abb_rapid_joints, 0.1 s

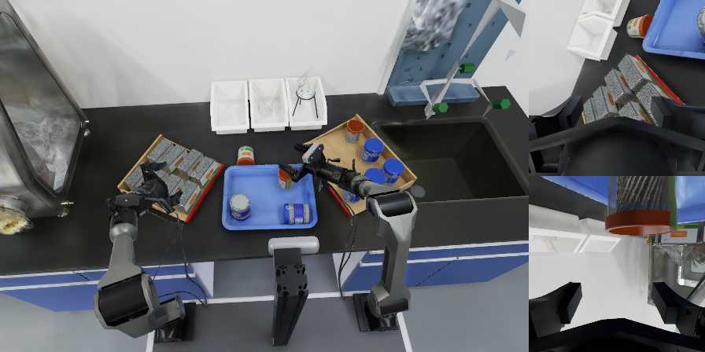R joints 8 119 -66 -59 -50 37, 485 -79 150, 62 76 -20, -78 63 -1, 83. L joints 19 78 -48 -63 35 -43, 371 306 212, 78 -27 -57, -63 -38 -68, 84. Camera -174 33 1032, 55 -2 -83, -5 -100 -1
T_ROB_R: MoveAbsJ [8.2,119.0,-66.1,-59.2,-50.4,36.5], vmax, fine, tool0;
T_ROB_R: g_MoveTo 82.7;
T_ROB_L: MoveAbsJ [18.8,77.9,-48.3,-62.8,34.9,-42.9], vmax, fine, tool0;
T_ROB_L: g_MoveTo 84.1;

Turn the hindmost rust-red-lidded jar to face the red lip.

T_ROB_R: MoveAbsJ [9.0,119.4,-63.7,-43.3,-52.5,25.2], vmax, fine, tool0;
T_ROB_R: g_MoveTo 84.4;
T_ROB_L: g_MoveTo 84.6;
